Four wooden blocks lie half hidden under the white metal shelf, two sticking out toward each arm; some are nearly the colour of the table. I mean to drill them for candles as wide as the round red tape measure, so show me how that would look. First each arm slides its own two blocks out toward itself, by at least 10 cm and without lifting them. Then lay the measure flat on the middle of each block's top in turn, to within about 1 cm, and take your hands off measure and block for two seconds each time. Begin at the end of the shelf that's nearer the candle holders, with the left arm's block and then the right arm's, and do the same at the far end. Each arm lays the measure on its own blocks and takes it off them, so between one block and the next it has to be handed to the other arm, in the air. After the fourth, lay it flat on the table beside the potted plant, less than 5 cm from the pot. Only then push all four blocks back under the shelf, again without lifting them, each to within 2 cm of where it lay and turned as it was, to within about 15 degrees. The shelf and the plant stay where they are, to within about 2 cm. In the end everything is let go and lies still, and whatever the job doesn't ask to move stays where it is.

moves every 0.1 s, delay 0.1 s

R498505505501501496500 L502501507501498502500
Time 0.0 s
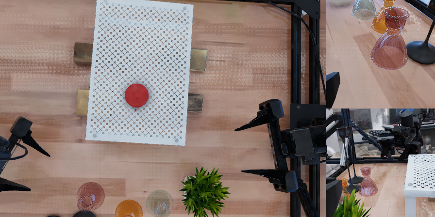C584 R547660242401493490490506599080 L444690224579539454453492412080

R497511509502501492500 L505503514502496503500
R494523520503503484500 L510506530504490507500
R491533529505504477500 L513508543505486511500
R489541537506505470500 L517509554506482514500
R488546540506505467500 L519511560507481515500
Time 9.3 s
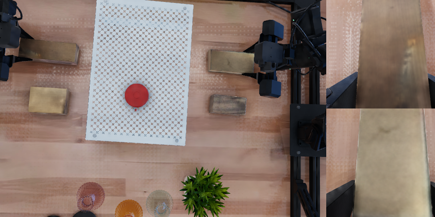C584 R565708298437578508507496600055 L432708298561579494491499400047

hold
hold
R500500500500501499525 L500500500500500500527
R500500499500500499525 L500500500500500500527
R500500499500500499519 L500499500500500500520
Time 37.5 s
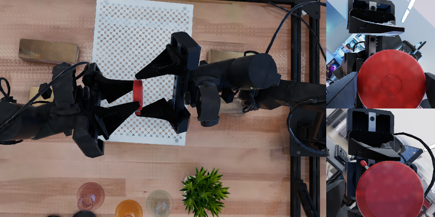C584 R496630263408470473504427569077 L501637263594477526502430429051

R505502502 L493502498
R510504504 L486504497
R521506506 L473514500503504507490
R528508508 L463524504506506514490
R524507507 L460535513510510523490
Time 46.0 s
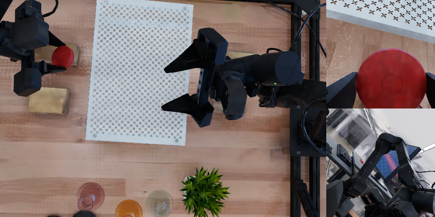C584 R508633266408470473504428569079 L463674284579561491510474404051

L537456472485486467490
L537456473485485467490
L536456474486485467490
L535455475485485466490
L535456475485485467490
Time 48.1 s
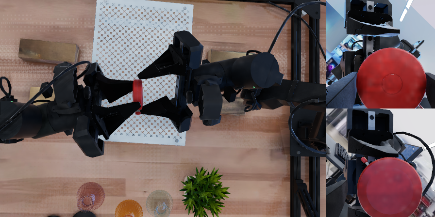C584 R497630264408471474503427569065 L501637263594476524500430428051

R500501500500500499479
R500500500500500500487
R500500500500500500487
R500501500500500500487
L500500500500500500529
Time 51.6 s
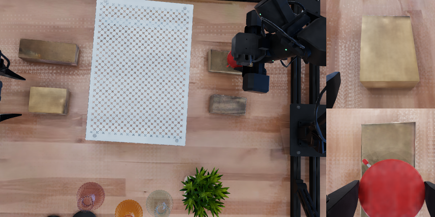C584 R557701299461592506506496600051 L431697268569572494491500400079

R498510500
R500504501
hold
hold
hold
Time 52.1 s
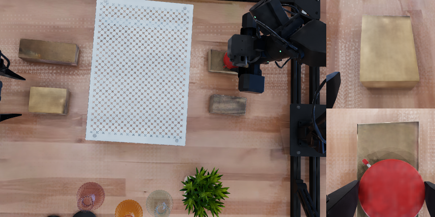C584 R556704299461592506506497600051 L431697268569572494491500400079

hold
R499500500500499500529
R500500500500499500529
R500499500500500500522
hold
R503494500500500501500
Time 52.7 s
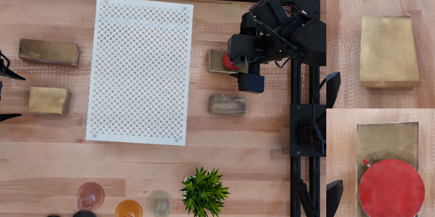C584 R556704299461592505506497600079 L431697268569572494491500400079

R505488499
R512481499500500511500
R517477498501499520500
R518480498501499525500
R516483498502499526500
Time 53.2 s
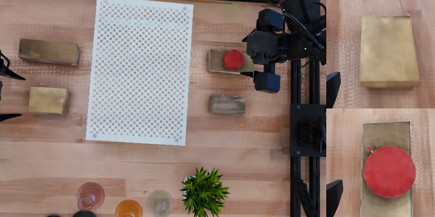C584 R562694298441581506507497600079 L431697268569572494491500400079

R512490499501500520500
R508493499501499513500
R503497499501499505500
hold
hold
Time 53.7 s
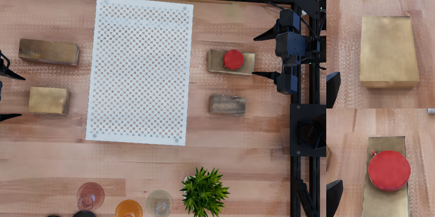C584 R565690298426567508507496600079 L431697268569572494491500400079

hold
hold
hold
hold
hold
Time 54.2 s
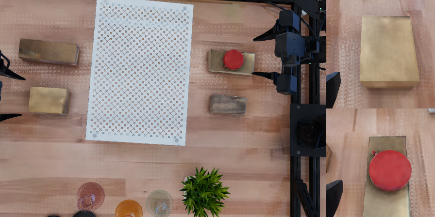C584 R565690298426567508507496600079 L431697268569572494491500400079

hold
hold
hold
hold
hold
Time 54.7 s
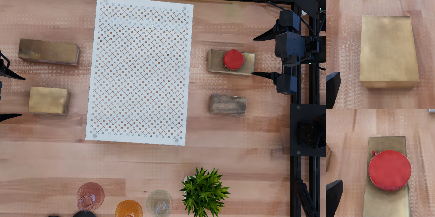C584 R565690298426567508507496600079 L431697268569572494491500400079

hold
hold
hold
hold
hold
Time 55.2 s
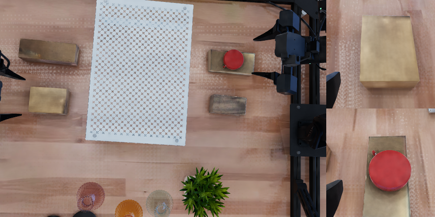C584 R565690298426567508507496600079 L431697268569572494491500400079

hold
hold
hold
hold
R497505500
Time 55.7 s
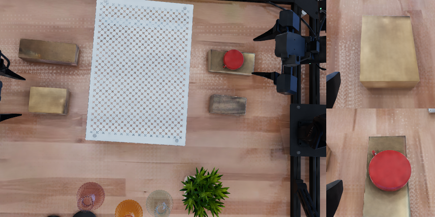C584 R565690298426567508507496600079 L431697268569572494491500400079

R494509501
R487519501
R482527501
R482523500499500501500
R486517500
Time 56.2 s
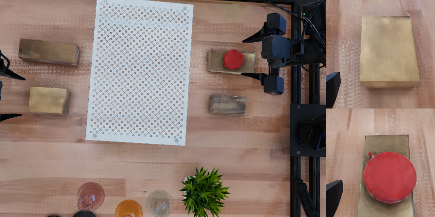C584 R560697299426567508507496600079 L431697268569572494491500400079

R490511500499500500491
R492508500500500500491
R496504500500500500462
R499502500500500500467
R500501499499500500479
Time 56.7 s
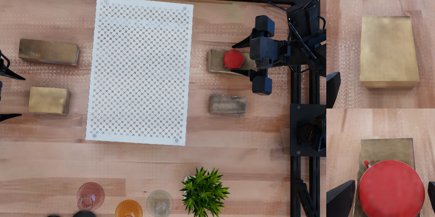C584 R556702299426566508507496600051 L431697268569572494491500400079

R500501499499500500487
R500501500500500499487
R500501500500500499487
R500493499
R501487498
R500473488500497500490
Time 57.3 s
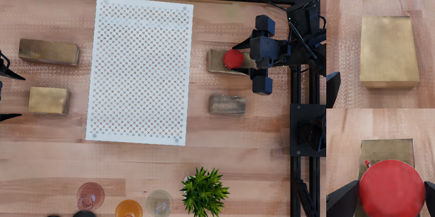C584 R556700299426567508507496600051 L431697268569572494491500400079

R499464477501494500490
R498468459500489500490
R498478447500486500490
R498493440500485500490
R498504436500484500490
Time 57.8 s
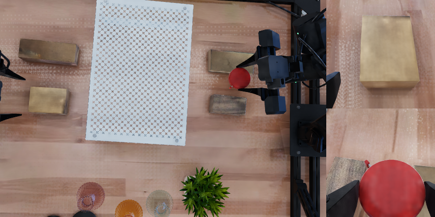C584 R554687280426567496491496600051 L431697268569572494491500400079

R499513436500484500490
R499516437500485500490
R498518438500485500490
R498519439500485501490
R498518445500487501490
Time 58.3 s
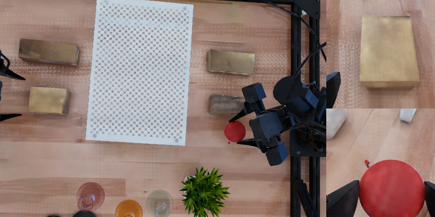C584 R552694247430567475464497593051 L431697268569572494491500400079

R498517450499488500490
R499511465500492500490
R499507478500495501490
R500504491
R500501497
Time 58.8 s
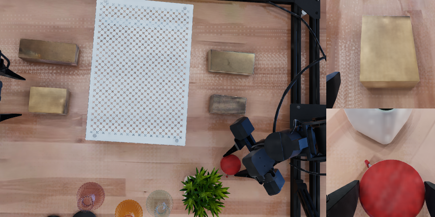C584 R550701228434567465450496586051 L431697268569572494491500400079

hold
hold
hold
R495503497
R491507495
R486511492
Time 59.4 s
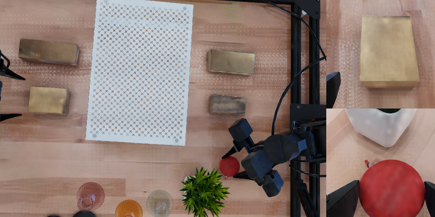C584 R549702226434567464449496586051 L431697268569572494491500400079

R485516492501500499490
R490514494
R496510498
R500506500
R500503500
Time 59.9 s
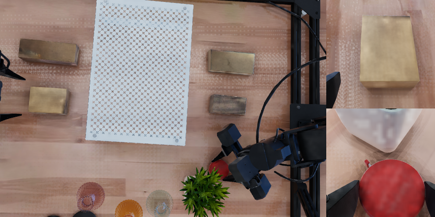C584 R545708224435567465449496586051 L431697268569572494491500400079

hold
hold
hold
hold
R500500500500499500529
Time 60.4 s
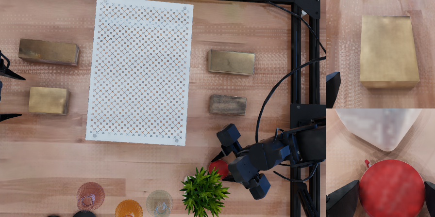C584 R545708224435568465449496586051 L431697268569572494491500400079

R500499500500499500529
R500499500500500500522
hold
R504495503
R508490505
